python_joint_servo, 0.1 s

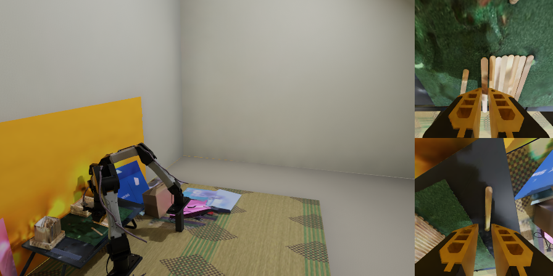R joints 18 128 109 -65 3 40, 439 -176 61, 11 -2 -99, -37 -93 -2, 20. L joints -41 114 83 -53 -3 -39, 305 62 43, 12 -2 -99, -2 -100 2, 8. Camera -665 1167 855, 30 -92 -25, -95 -31 0
right.servo_j([0.312, 2.238, 1.910, -1.142, 0.060, 0.691])
right.gripper.move(0.020)
left.servo_j([-0.712, 1.991, 1.446, -0.923, -0.052, -0.685])
left.gripper.move(0.008)

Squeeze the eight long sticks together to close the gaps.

right.servo_j([0.307, 2.247, 1.910, -1.142, 0.070, 0.693])
left.servo_j([-0.708, 1.980, 1.442, -0.921, -0.052, -0.681])
left.gripper.move(0.005)
